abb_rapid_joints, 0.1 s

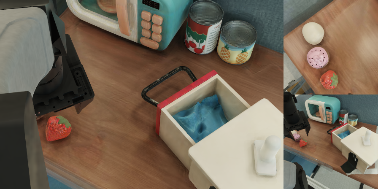R joints 36 77 46 -38 -6 -17, 201 153 75, 23 30 -93, 80 -60 1, 62. Camera -14 -110 609, 49 26 -83, 48 -88 0
MoveAbsJ [35.8,77.2,46.3,-37.9,-6.4,-16.5], vmax, fine, tool0;
g_MoveTo 62.4;

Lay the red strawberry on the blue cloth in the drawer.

MoveAbsJ [37.0,82.8,42.7,-29.7,-5.7,-14.7], vmax, fine, tool0;
g_MoveTo 61.7;
